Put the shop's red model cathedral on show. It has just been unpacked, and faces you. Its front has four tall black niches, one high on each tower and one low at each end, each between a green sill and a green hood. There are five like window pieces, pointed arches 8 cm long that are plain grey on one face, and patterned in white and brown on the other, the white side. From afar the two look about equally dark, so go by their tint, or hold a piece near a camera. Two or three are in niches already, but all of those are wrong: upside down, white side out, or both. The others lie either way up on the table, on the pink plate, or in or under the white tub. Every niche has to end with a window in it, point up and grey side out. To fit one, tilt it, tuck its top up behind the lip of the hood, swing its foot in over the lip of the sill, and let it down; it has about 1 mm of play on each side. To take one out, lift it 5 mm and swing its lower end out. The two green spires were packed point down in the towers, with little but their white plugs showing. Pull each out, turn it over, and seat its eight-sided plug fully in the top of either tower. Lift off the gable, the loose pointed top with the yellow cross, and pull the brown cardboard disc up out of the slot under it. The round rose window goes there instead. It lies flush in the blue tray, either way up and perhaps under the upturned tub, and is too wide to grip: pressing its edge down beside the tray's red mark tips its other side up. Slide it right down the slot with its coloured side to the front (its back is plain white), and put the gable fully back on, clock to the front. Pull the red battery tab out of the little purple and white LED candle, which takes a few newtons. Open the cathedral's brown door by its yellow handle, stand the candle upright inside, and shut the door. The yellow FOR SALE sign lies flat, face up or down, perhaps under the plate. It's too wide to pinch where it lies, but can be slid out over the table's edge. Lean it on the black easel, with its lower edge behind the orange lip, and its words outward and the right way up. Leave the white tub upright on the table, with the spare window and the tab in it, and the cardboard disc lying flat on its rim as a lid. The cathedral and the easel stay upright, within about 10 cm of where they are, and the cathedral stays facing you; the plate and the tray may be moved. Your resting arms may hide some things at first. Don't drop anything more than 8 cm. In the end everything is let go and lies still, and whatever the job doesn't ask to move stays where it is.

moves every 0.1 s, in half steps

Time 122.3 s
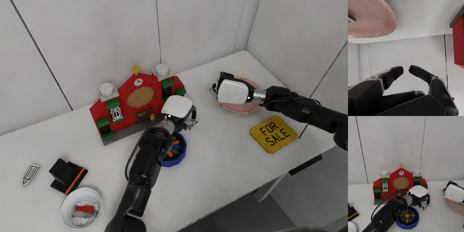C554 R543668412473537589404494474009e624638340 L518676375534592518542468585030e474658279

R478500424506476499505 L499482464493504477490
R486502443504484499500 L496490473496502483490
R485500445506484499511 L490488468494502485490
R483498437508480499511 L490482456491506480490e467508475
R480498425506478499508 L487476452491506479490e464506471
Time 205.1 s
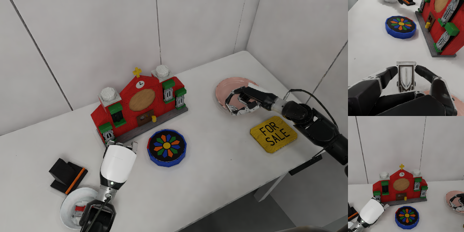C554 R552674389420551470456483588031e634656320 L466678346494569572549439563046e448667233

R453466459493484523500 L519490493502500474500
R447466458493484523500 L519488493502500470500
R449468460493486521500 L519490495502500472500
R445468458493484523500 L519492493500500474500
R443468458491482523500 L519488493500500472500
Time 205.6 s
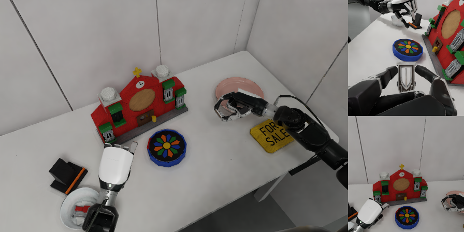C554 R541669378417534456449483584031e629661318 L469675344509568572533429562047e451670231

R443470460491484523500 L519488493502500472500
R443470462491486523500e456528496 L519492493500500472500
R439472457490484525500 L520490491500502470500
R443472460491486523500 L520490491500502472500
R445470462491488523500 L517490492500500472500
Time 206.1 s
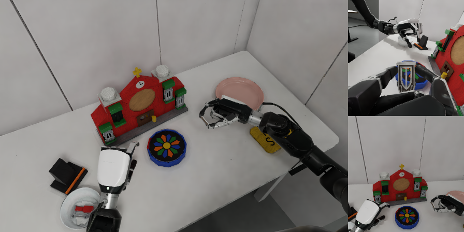C554 R528665368419514444442482579031e620667317 L472673342525564572516424562047e454672229

R443470458488486525500 L519490493500500470500
R444472456489486523500 L517490492502500472500
R444474454487488522500 L518490490500502472500
R446472452486488524500 L518488490500502470500e511508491
R452474455487490522500 L518488490500502474500
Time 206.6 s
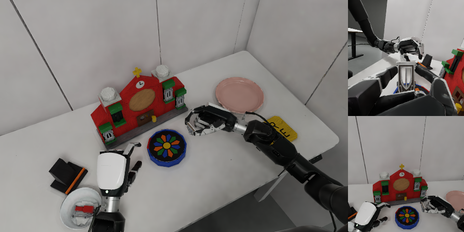C554 R516660357424493435438480576031e610672314 L475670340540557572498422563047e458675227

R452472451486490524500 L518490490500502474500
R450470451484490526500 L518488490500502470500
R454472453487490522500 L515490492500500474500
R454470453487488520500 L513492492500500474500
R454466453487486522500 L515490492500502472500
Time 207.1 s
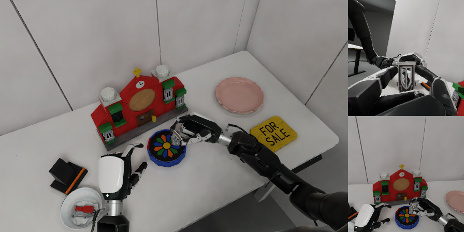C554 R505655346433472431434479572031e600677308 L478668338553547571482424563047e461677225

R450464451489484523500 L513492492498502471500
R466476469494490513500 L516490490499502467500
R485486492499496506500 L518486488499502462500
R499490504 L520488489498504459500
R503492508 L520488489498504459500
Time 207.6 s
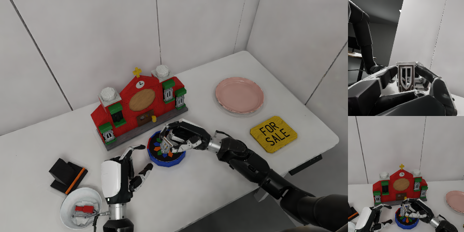C554 R499652339440464428431478569031e593678306 L482665335566530569463434565047e466679222

R503492507 L516488490498502459500
R505492507 L515490492498502457500
R503494507 L515492492500504458500
R503496505 L515492494500504460500
L513494496498504459500
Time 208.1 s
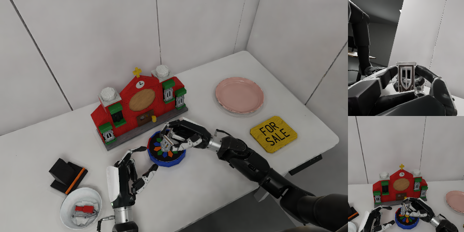C554 R499651340440464428431477569031e593678307 L484663333575506566445451567047e473682221

L513492496500504460500
Re493504491 L512494498500502460500
Re493504491 L510498499500502458500
L512498504500502460500
R497504495 L513502508499502464500
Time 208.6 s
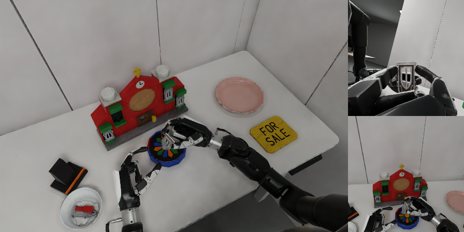C554 R500650341440464429432476569031e593678306 L487661332574481564433471569047e480684221

R496504497 L516500514499500480500
R498504498 L518500517497500492500
L516496514
L516494514
L514494514
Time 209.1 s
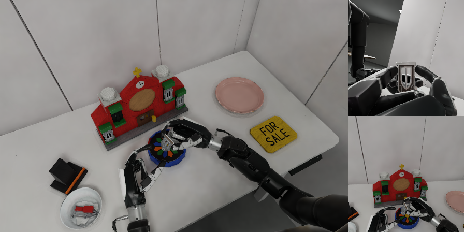C554 R500651340440464428432476569031e593678306 L489661335573478564432476569047e484685223

L514494514
L512494514
L509496509
L505496507
L503498505
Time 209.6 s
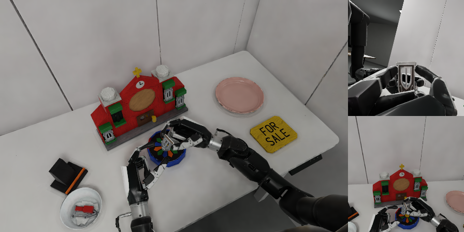C554 R500651340440464428432476569031e593678306 L491660336573477564432476569047e485686224

L503500505
L501500504
L501500504
hold
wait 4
L507496507502500500500
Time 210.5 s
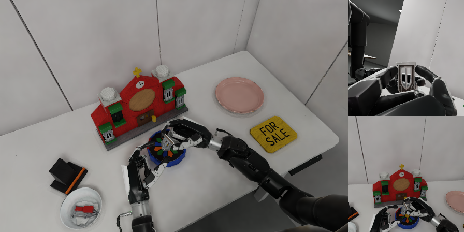C554 R500651340440464428432476569030e593678306 L492660337573477564432476569047e486686225

L514494512
L516492512502498498500
L511494508
L509496507
L511498508
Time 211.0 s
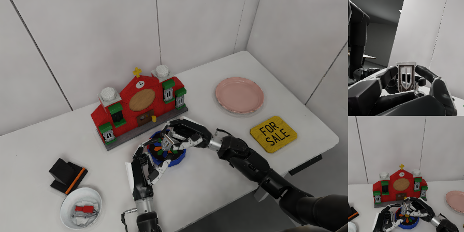C554 R500651340440464428432476569030e593678306 L494658339572476565431476568047e488686228

L513496510
L513496510502500498500
L509496507
L505498505502500500468
L502498502502500500468
